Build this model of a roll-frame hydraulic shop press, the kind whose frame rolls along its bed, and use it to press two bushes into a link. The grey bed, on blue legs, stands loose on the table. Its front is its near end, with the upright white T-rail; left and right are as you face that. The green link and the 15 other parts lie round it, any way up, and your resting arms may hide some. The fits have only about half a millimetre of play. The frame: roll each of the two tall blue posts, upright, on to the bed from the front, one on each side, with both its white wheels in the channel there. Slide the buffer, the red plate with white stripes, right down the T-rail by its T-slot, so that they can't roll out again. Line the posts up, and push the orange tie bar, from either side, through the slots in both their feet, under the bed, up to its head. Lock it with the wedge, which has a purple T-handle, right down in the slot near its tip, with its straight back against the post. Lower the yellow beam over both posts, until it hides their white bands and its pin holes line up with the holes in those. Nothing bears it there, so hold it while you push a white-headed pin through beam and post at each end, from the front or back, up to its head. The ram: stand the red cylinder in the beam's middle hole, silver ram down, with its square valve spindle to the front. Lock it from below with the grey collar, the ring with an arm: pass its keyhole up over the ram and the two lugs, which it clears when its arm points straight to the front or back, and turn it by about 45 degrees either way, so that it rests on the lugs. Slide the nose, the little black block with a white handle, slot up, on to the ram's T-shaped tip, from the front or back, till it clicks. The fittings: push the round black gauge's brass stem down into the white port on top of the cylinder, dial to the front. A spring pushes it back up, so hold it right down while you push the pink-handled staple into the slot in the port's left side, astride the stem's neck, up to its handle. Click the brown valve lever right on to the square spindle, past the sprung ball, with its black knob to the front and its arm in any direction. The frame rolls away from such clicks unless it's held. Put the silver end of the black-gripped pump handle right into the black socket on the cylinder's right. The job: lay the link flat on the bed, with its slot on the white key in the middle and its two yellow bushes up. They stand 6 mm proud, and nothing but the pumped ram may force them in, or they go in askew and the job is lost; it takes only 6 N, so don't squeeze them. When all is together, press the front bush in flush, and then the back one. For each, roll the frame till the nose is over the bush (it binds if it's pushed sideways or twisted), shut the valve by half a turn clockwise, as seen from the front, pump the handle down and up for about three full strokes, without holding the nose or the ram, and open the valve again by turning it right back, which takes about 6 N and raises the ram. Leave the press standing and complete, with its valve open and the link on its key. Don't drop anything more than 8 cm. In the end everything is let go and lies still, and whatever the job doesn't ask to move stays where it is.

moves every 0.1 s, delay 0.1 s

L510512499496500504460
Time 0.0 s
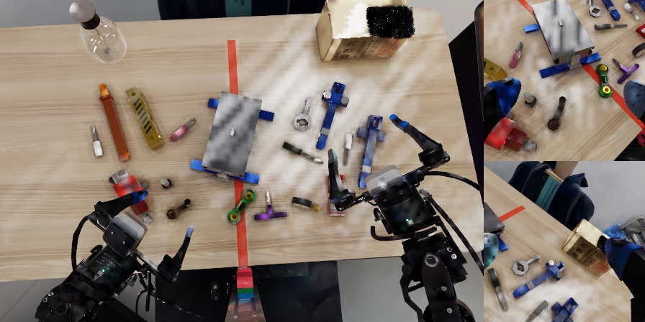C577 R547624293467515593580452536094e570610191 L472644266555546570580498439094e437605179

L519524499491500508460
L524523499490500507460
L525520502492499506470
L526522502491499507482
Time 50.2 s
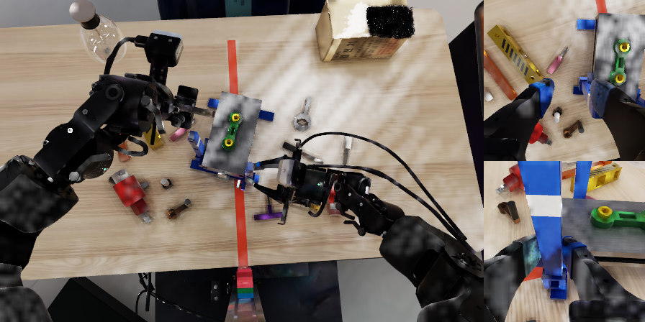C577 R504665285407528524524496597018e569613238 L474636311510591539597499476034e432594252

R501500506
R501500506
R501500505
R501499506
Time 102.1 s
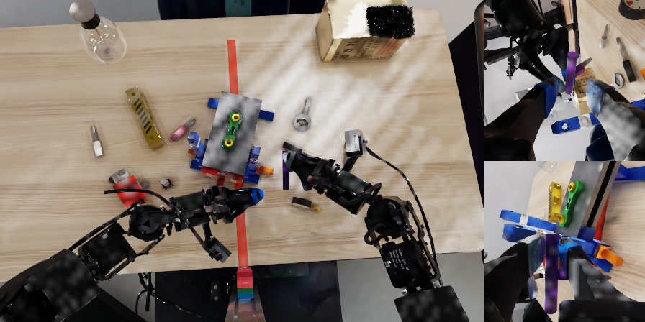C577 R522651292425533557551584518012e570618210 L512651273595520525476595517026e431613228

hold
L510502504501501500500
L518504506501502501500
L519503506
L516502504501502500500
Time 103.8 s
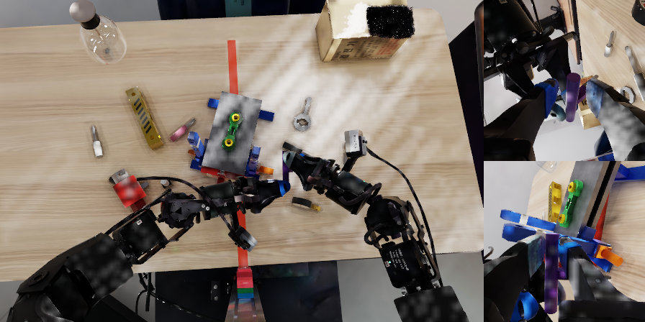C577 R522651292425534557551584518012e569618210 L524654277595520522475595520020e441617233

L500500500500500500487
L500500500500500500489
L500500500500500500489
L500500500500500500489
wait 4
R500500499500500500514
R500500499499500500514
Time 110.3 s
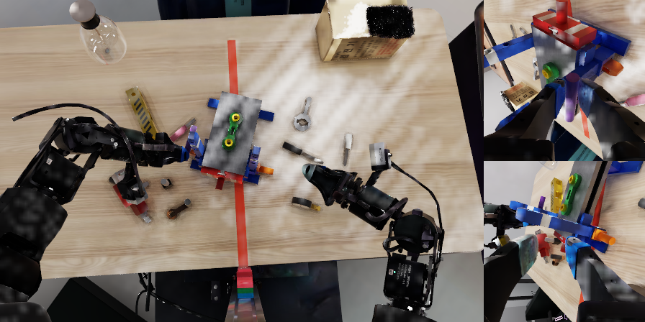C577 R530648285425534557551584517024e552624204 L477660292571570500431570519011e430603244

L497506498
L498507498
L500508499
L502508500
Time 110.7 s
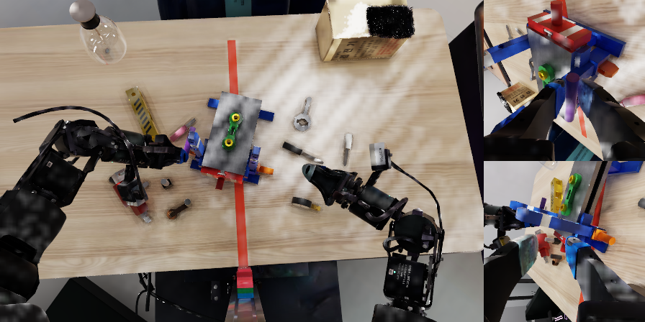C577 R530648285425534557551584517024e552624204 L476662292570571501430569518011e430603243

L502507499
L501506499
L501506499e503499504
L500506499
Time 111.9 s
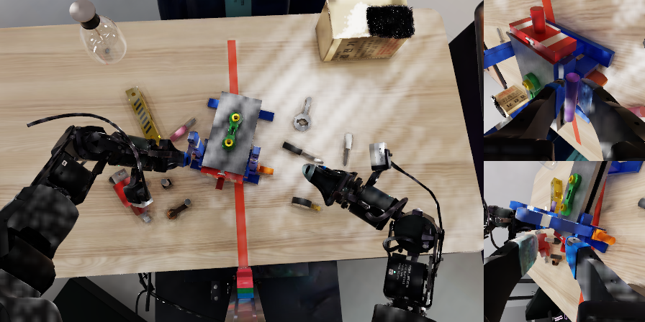C577 R530648285425534557551584517024e552624204 L476669292570571501430569519012e434605246

L500507499
L500507499
L500507499
L500506499
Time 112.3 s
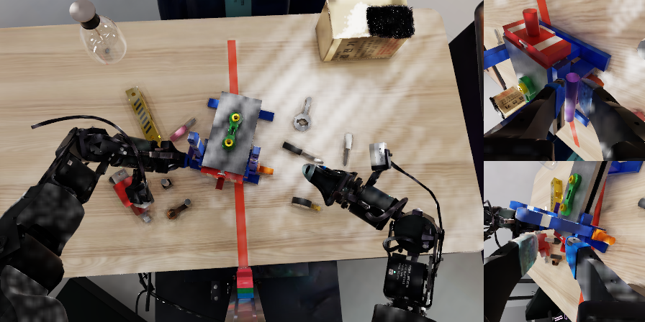C577 R530648285425534557551584517024e552624204 L476671292571571501430569519012e436606246

L500504499
L500500500500500500490
hold
hold
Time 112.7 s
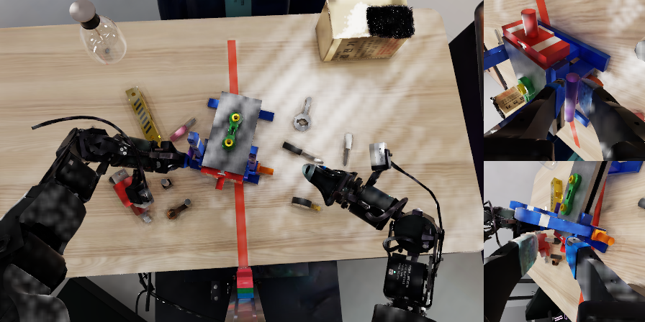C577 R530648285425534557551584517024e552624204 L476672292571570501431570519012e437606247

hold
L499501500500500500515
L499501500500500500515
L500501500500500500512
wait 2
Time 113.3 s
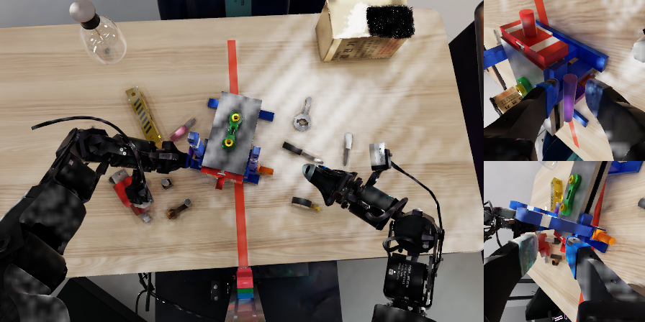C577 R530648285425534557551584517024e552624204 L476672292571570501431569519025e436606246

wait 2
L490489500
L479478500
L477481502
L485481512503495497518
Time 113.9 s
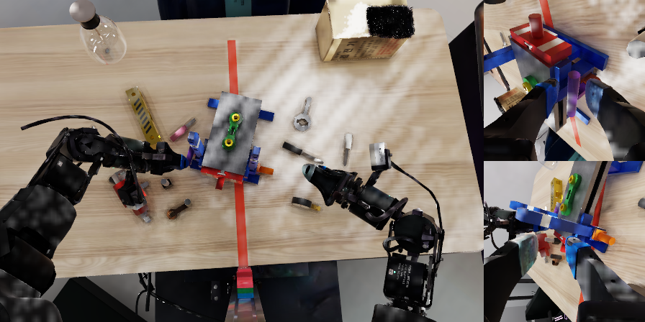C577 R530648285425534557551584517024e552624204 L472668291571570500431570519025e433605245

L496477519505493492518
L501474523506491490511
L502476525507490490500
L503476525507490489500
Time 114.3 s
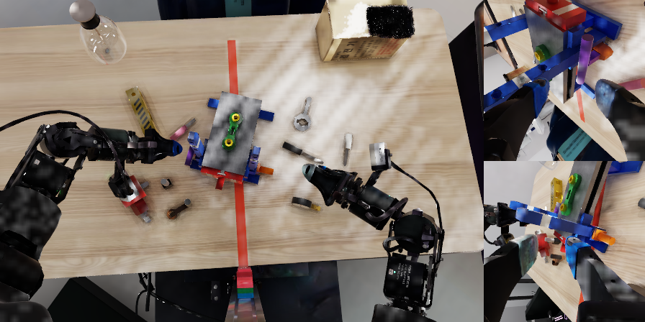C577 R530648285425534557551584517024e552624204 L471660297578562511437576518043e431603244

L503476524506490489500
L503475524506489489500
L503473525506489488500
L501471525506489487500
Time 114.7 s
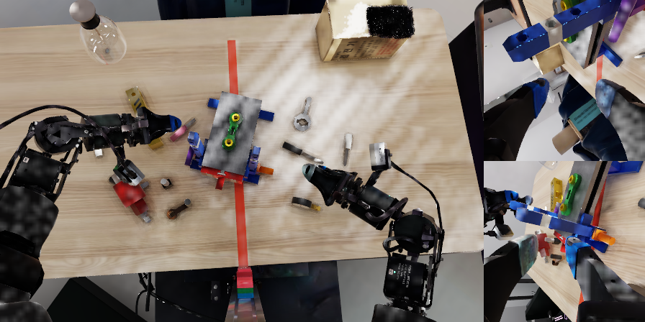C577 R530648285425534557551584517024e552624204 L473650307584547528447583517043e431603244

L500471526506488487500
L500481517504492491500
L500481515503492491500
L498476520503489488500
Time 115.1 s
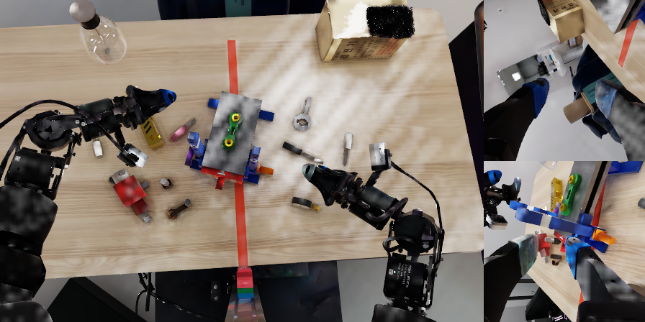C577 R530648285425534557551584517024e552624204 L472640316585532543458589517043e431603244

L498481515503492491500
L497481515503492491500e504506497
L496475519503489488500e504507497
L494469523503486485500
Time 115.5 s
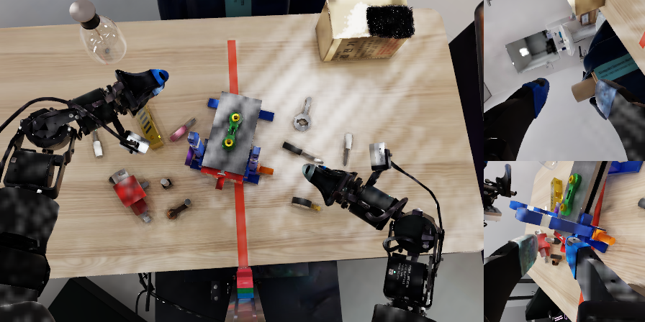C577 R530648285425534557551584517024e552624204 L471632323581518555468593517043e432604244

L493471521503486485500
L490472520502486486500
L489474519502487486500
L487474518502487486500
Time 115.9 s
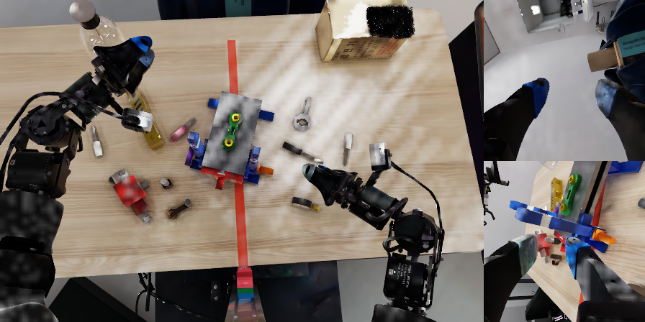C577 R530648285425534557551584517024e552624204 L467621331570499571484597516043e433606243

L486476517501486485500
L485478515500486485500
L484480514500487485500
L482482513500487486500
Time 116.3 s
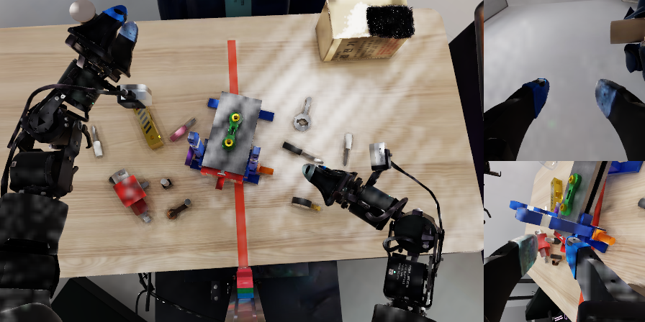C577 R530648285425534557551584517024e552624204 L460611338553485584501599517043e434607242

L482484512499487486500
L490491507499492491500
L491493505499494492500
L488494506499492491500
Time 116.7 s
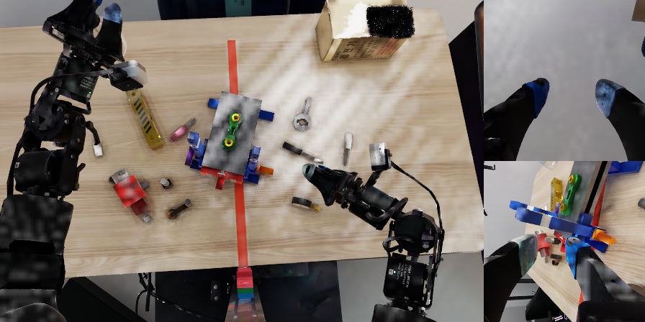C577 R530648285425534557551584517024e552624204 L454606342537478590514597518043e435609242

L488493506499492491500
L494496503499496495500
L495497502499496496500
L493497502499495495500
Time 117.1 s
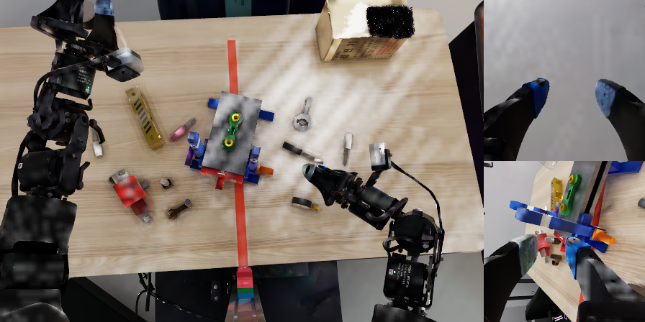C577 R530648285425534557551584517024e552624204 L450604343526476593521596519043e436609242

L493497502499496494500
L494498502499496495500
L493498502499496495500
L494498502499496495500
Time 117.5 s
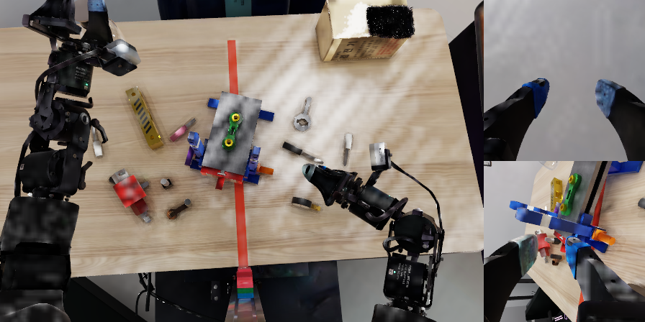C577 R530648285425534557551584517024e552624204 L447603344518475595526595519043e436610242

L496498502499498497500
hold
hold
hold
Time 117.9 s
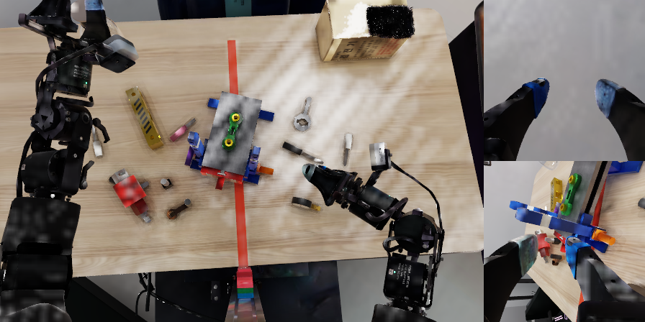C577 R530648285425534557551584517024e552624204 L445603344515476596529594519043e437610242

hold
L491498502499494494500
L482498503498488488500
L481500503497487485500
L482505502495488485500
L482508500494488485500
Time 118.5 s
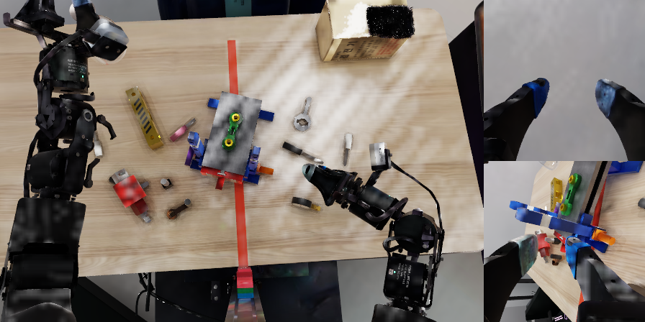C577 R530648285425534557551584517024e552624204 L438603345496478597541589522043e439612242

L483510499495488486500
L485514497494489486500
L485516496493489485500
L486518495493489485500
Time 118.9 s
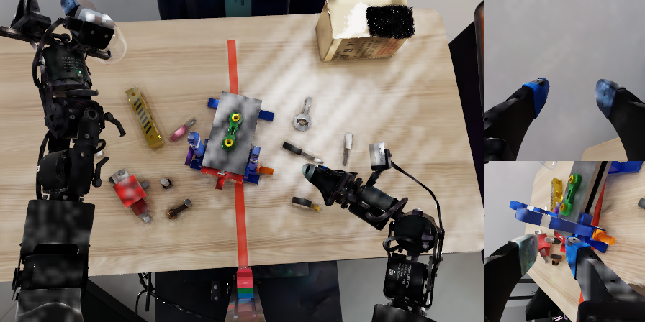C577 R530648285425534557551584517024e552624204 L431607345475488596554580524043e441613241

L488519494493489485500
L491522493492489485500
L492523492492490485500
L495526490492490485500
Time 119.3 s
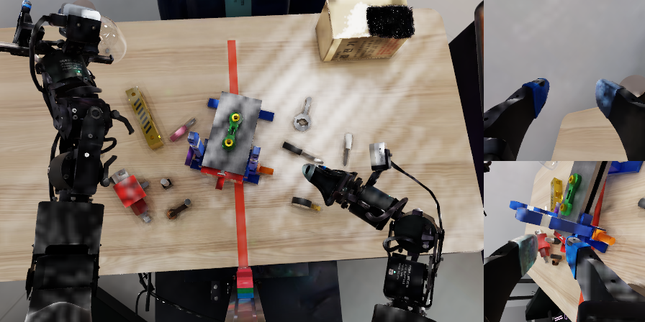C577 R530648285425534557551584517024e552624204 L426615342459505591567570526043e445615241

L496527489492490485500
L499529488491491485500
L501529487491491485500
L503530486491491485500
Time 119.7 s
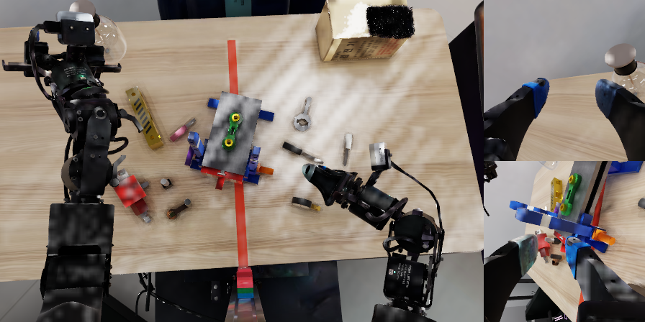C577 R530648285425534557551584517024e552624204 L424626338450524583577557529043e448617241

L506531486490492485500
L508532485490492485500
L510532484490492484500
L513532483489493484500
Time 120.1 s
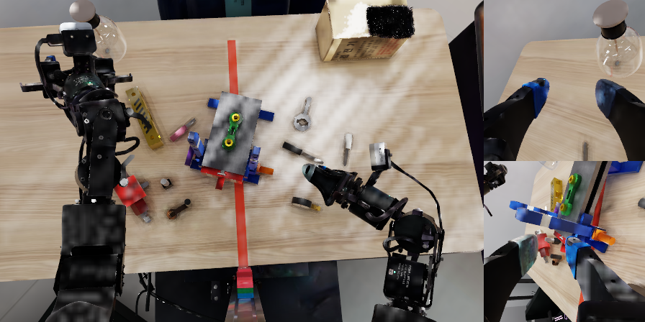C577 R530648285425534557551584517024e552624204 L426638332449545573584544532043e452618241

L515533482489493485500
L510520489494496491500
L512520488493497491500
L515525485491495488500
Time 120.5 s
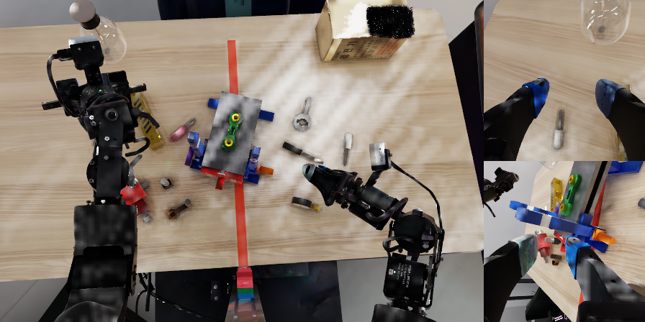C577 R530648285425534557551584517024e552624204 L431648327453562563588532534043e456619241

L512520489493496490500
L515519488493497490500
L518522484491496488500e500500499
L516519488493497490500e498500500
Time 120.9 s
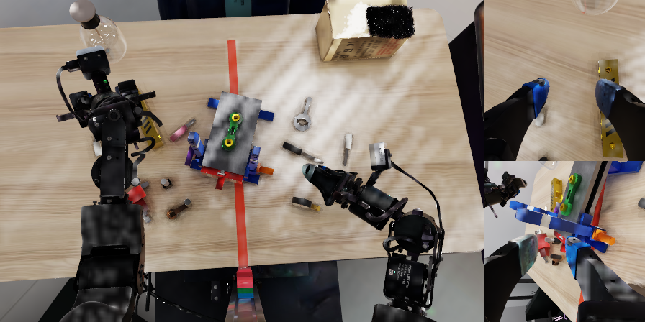C577 R530648285425534557551584517024e552624204 L437656322461575554591520537043e458619241

L513516488493498492500
L512516487493497492500
L514516488493497491500
L511512492495498494500
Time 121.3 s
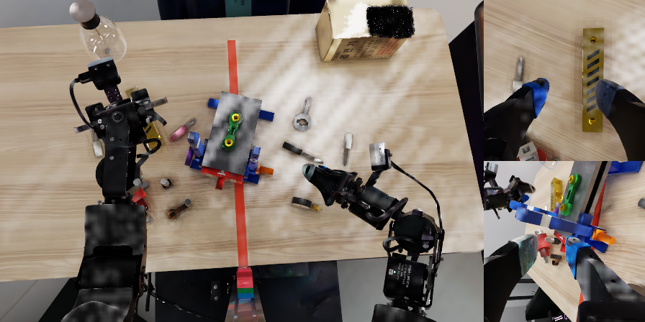C577 R530648285425534557551584517024e552624204 L443662318470584545592511538043e458620240

L508508494496498496500
L509507494496499495500
L510507494496499495500
L508506495497499496500
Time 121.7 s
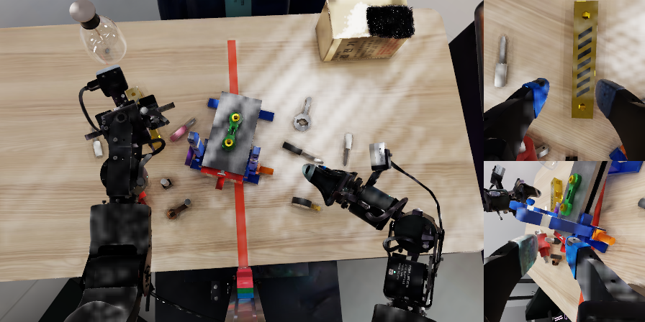C577 R530648285425534557551584517024e552624204 L447667315477589539591507540043e460620241

L507505496498499496500e495499500
L506505496498499497500e494499500
L501504496497500499500
L501504496497499499500
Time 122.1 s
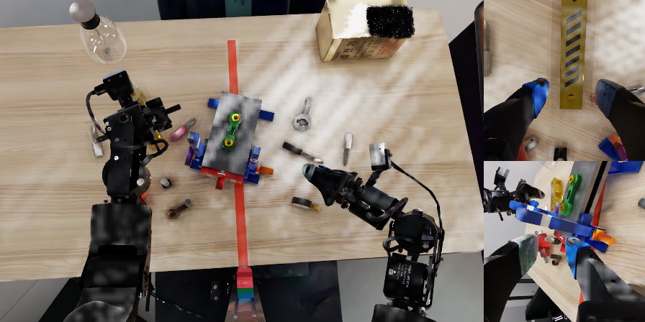C577 R530648285425534557551584517024e552624204 L451669313482591537591502541043e459620241

L501502498499499499500
hold
hold
hold
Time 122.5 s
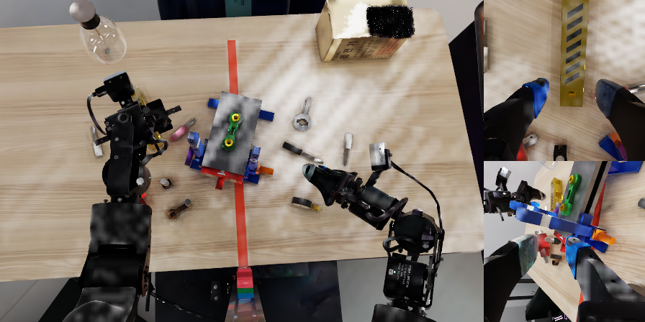C577 R530648285425534557551584517024e552624204 L451669313482592535591502541043e459619241

hold
L499510503499500501500
L498517506
L500516505498500501500
L500512506
L500510507
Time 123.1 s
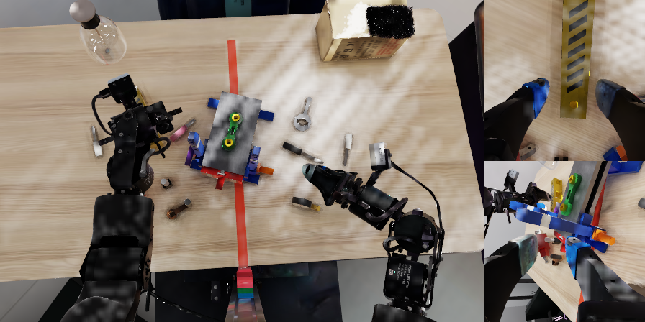C577 R530648285425534557551584517024e552624204 L450675314480592533591504541043e460618244

L500509505
L500505504
L500504504
L500505504
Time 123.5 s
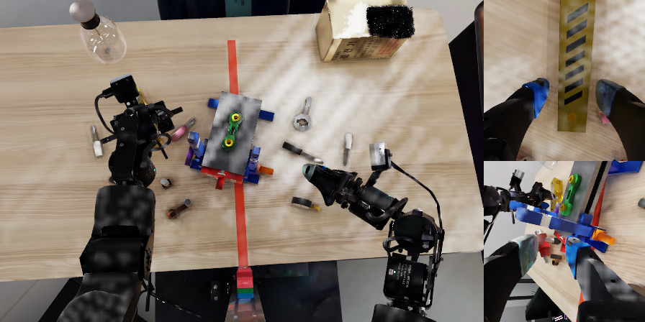C577 R530648285425534557551584517024e552624204 L450678315480592533591504541043e461616247

L500506503
L500506503500501500500
L500504503
L501501502
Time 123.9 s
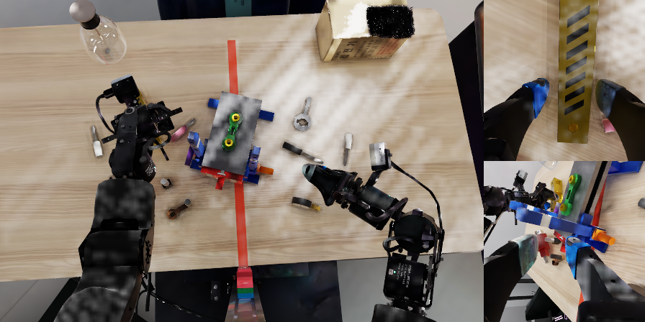C577 R530648285425534557551584517024e552624204 L449681316480592533591505541043e461614249

L502499502
L502499501500500500460
L501499501500500500460
L500500501500500500470
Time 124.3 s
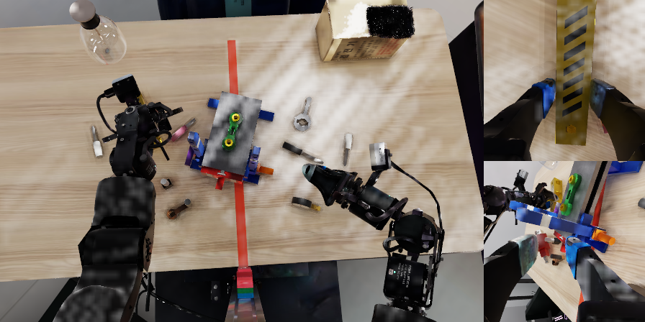C577 R530648285425534557551584517024e552624204 L449681317480592533591505541028e461613250

L500500501500500500472
L500500500500500500472
L500500500500500500472
hold
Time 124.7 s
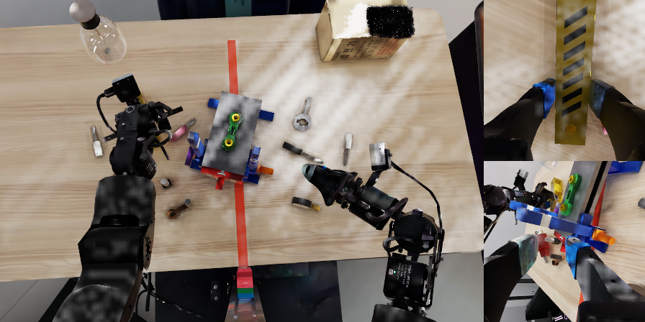C577 R530648285425534557551584517024e552624204 L449681317480592533591505541028e461614249

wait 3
L496486499501500503490
L491471498502501505490
L490473501504501505490
L480476499506501510490
L475475495506503514490
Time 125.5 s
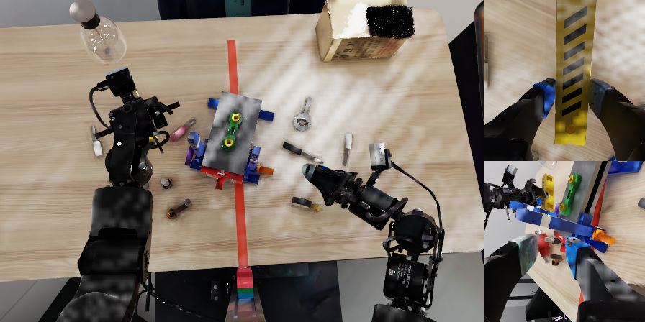C577 R530648285425534557551584517024e552624204 L448672317476590536591508540028e460617245

L477478494505503513490
L477477494506503513490
L477472494507504515490
L481477496506504512490
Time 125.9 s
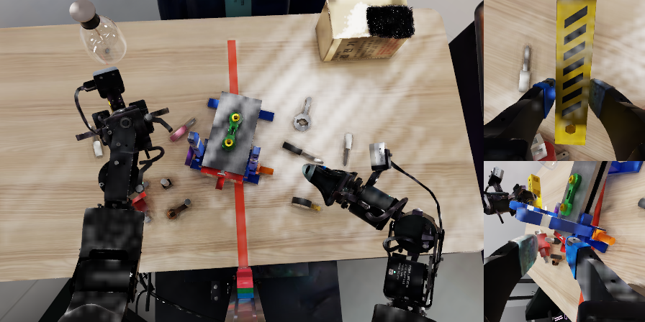C577 R530648285425534557551584517024e552624204 L439662314461581544590524537028e455620238

L482476495506505513490
L480471493507506516490
L485479495506505512490
L488481494505506512490
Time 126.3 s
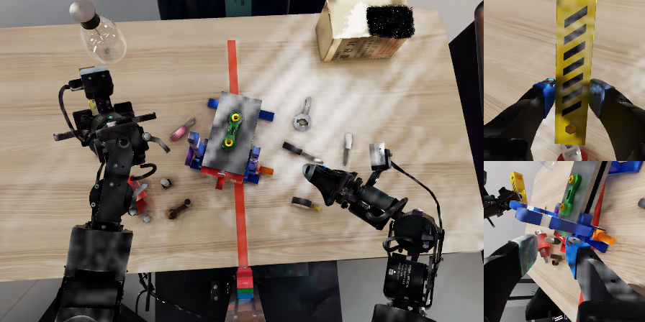C577 R530648285425534557551584517024e552624204 L433652312451570552587535534028e450622231

L488474493507508515490e491504480
L488469492509510518490e488503477
L491471491508510516490
L495474490507512517490
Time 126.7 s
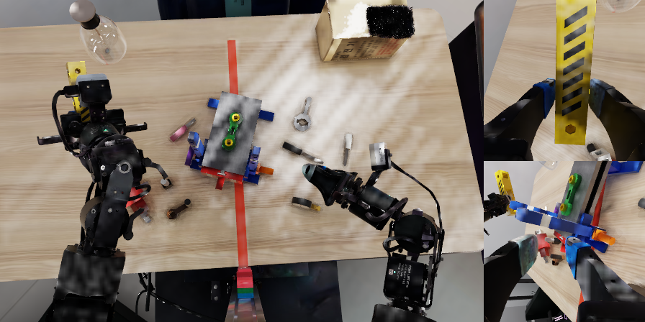C577 R530648285425534557551584517024e552624204 L431643309446556563583548528028e446623225

L499474491508513517490
R492489499503494496524 L503478489507513516490
R485478497506488492524 L506480489507513516490
R482472497508484491514 L510483488506515515490
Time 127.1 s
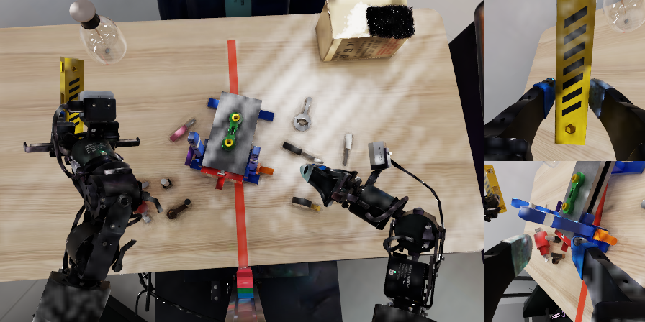C577 R528645284424534554552582521040e552624204 L431634306447537576575563521028e440621216

R481474497507483490500 L513486488506515515490
R481477497507484490500 L515489486506515515490
R481477497508484490500e523495512 L519493485506516513490
R482481497507484490500e526493514 L522496484505517513490
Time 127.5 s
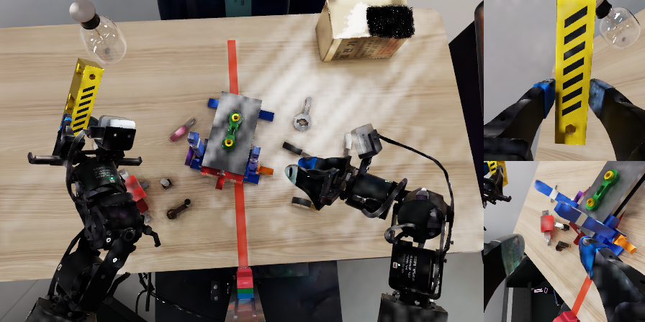C577 R521636282418540540555572541048e556623208 L437628302458521588564576512028e434618208

R482484496507483490500 L524499483505517513490e493491478
R482486497507483490500 L526503481504517512490e496492478
R481487497507484491500 L528508479503517510490
R482489498508485491500e520490522 L529510478503517509490
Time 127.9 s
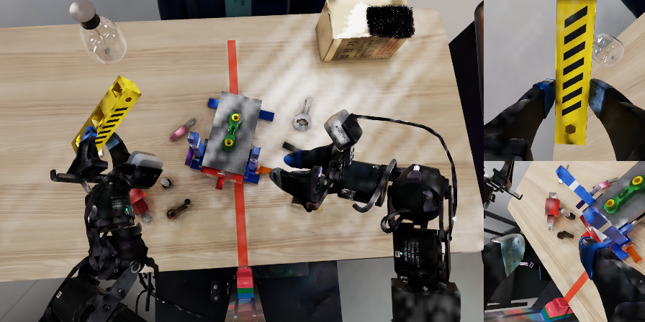C577 R514630280415547526552561560048e563621215 L447628296478510597552585503028e432614200

R483492497507485491500e522487523 L530512477503517510490
R490497497504489493500 L519510484502511507490e503498486
R490497499504490494500 L519512484501511505490e507500485
R488499498505489493500 L521514481502512506490
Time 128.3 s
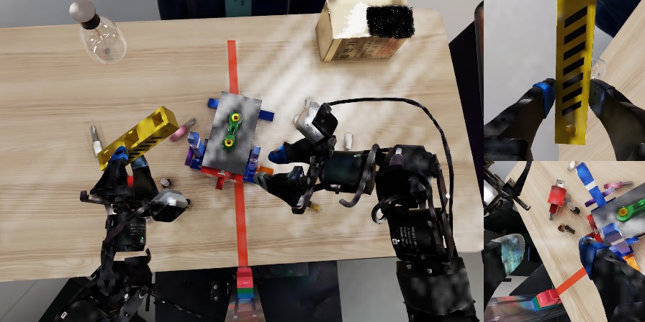C577 R507627279417554514545550574048e569618224 L459632289499504600541591496028e431612195

R488498498505490494500e511490518 L520513483502511505490
R488499498505490494500e512488518 L520516482501511504490
R490503498505489492500 L524516480502513505490e509501489
R489502499504490494500 L524517480502513505490e512503487
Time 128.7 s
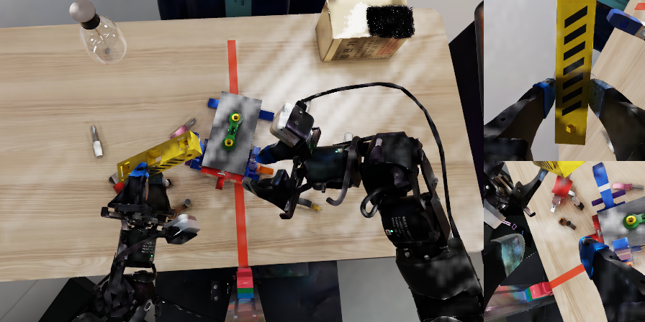C577 R503627277420559507538541583048e570616229 L466637283514502599534594493028e432611192

R489503499504490494500 L520520479501511504490
R488504498504490494500e504490519 L520520478502511504490
R488505498505489494500e506487520 L523521477501512504490
R495504500503494495500 L515512486500508502490e512503492
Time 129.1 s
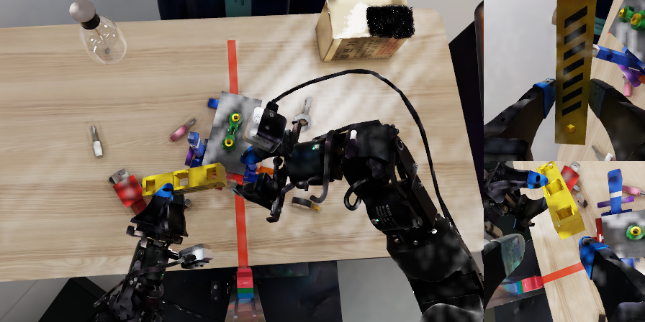C577 R498628276424565500528533590048e569614236 L475645275530502595526596489028e436612189

R492506500504492494500 L505503495e512503490
R487511498505487492500 L498498501
R482513496506485492500e493490524
R484512498505487493500e496487523
